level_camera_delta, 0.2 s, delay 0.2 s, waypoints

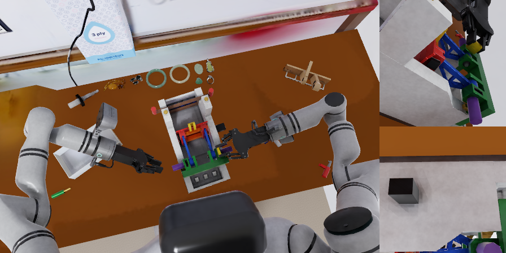R 93 832 147, -91 26 -31, 33 0 -95, 23. L -95 844 104, 83 50 -24, 23 -71 -67, 24. Camera 975, 0 97 25, 100 0 0

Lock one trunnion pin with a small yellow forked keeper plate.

R500502500500500499508 L500500500500501500500
